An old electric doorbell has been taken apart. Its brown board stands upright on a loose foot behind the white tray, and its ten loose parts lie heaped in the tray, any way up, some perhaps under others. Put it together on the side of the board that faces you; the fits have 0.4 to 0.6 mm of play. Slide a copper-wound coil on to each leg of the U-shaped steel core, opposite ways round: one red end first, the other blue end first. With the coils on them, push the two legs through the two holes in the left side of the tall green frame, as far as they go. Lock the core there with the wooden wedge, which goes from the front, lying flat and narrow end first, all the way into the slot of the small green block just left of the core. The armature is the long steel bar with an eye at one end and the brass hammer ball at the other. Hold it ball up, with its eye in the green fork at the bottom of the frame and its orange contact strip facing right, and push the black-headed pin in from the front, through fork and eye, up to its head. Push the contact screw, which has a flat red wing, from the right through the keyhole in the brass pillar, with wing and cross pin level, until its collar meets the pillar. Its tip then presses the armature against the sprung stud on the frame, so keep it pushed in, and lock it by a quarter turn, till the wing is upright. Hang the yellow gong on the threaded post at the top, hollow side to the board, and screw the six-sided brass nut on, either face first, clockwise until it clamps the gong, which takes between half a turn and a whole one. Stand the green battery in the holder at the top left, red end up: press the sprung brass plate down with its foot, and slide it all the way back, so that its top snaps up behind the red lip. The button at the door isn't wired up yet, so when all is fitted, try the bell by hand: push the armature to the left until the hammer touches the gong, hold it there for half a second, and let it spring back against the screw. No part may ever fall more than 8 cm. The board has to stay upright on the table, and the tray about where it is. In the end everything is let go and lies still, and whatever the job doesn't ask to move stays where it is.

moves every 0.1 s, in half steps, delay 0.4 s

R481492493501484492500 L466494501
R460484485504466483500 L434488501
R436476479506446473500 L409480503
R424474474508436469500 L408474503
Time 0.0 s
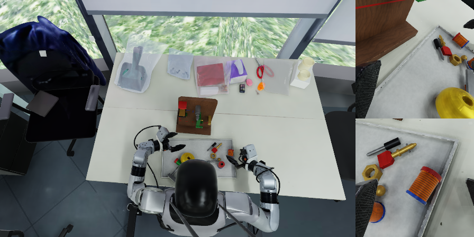C565 R568746322450561561586527544084e588715250 L505736333588529536546459421084e458727272

R417476471507432467472 L406472503
R419484469505432467472 L406474503
R421492467505432467484 L438480503
R423498466503432465500 L470486504
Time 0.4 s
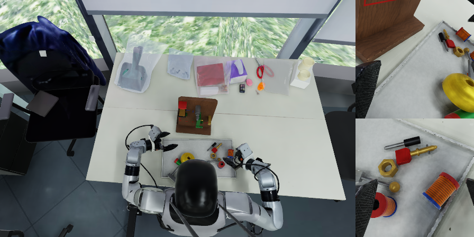C565 R561743320444565551577517562084e591712253 L494735333588531536547459422084e453724272

R424504464503434465500 L490488503
R428510462501434464500 L493490505
R432518461501436462500 L495490505
R434522463501436462500 L495492505e490488497
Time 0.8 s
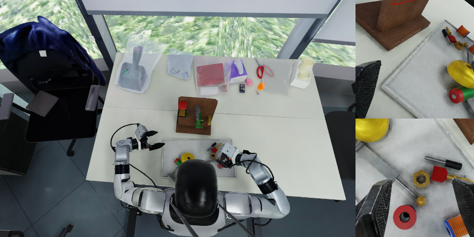C565 R546738316441574531545499589057e594705265 L481733333588530536546457422084e448719272

R436526463503436461500 L496494503e490488497
R439528468502436459500
R440530474504438459500
R443532480506440459500
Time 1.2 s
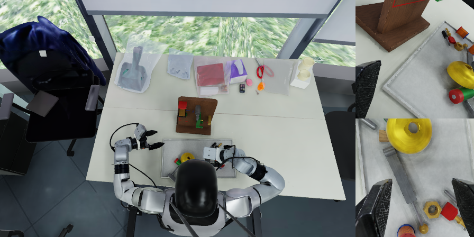C565 R531736312448584511503489599057e590701284 L480732333588530536546458422084e448718272

R441538482509440460500
R440538486511438462500
R449534493510448468500
R458526502509460475500
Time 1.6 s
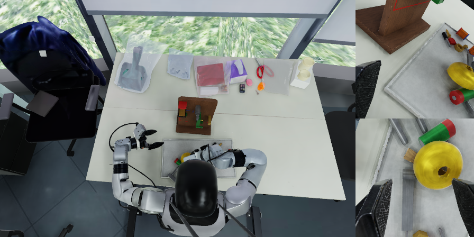C565 R517739305466594494458490590057e573696303 L480731333588529537546459421084e447717272

R477514509506480487500
R488504512505494495500
R496498513
R495496511
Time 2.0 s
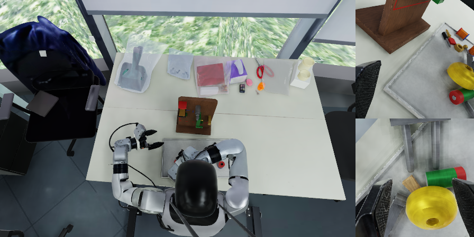C565 R506745300489599489426499568057e554690310 L480731333588529537546458422084e447717272

R495496511
R495496511
R495496509
R497496506
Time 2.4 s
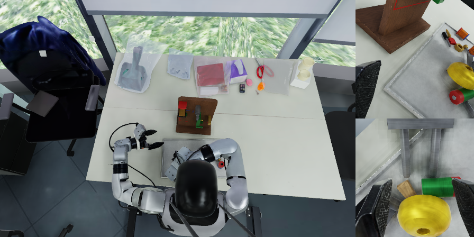C565 R504747300494599489423502563057e549690310 L480731333588529537546458422084e447717272

R498496502
R498498502
hold
hold
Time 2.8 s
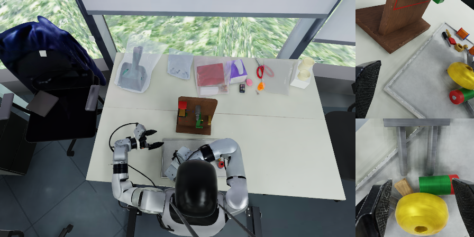C565 R504746301494599490423501564057e549689310 L480731333588529537546458422084e447717272

hold
R497518496498496502500
R497540492498494502500
R499552492498494500500
R499550494
R499542496
R501536496
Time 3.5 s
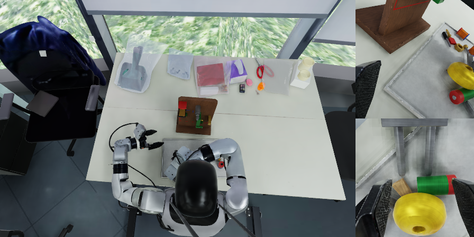C565 R503747301493599490422500563057e548690310 L480731333588529537546458422084e447717272

R501522496
R501512496
R501506496498498498473
R503506495498500500473
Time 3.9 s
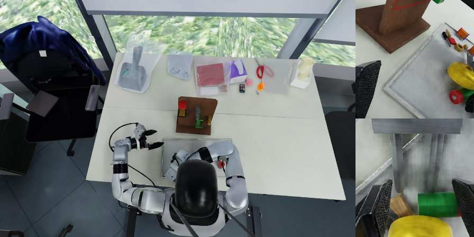C565 R503755300493599490421500561057e548695309 L480731333588529537546458422084e447717272

R503506495498500500486
R503504495498500500486
R503504495498500498486
R501484496
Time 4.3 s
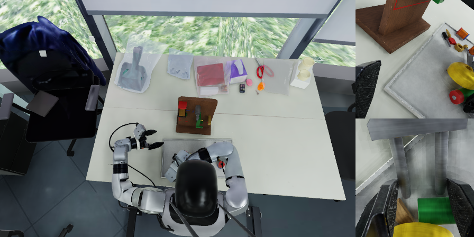C565 R503757300493599490421501561045e547696309 L480731333588529537546458422084e447717272

R503464495
R501446496
R496438499
R496456499
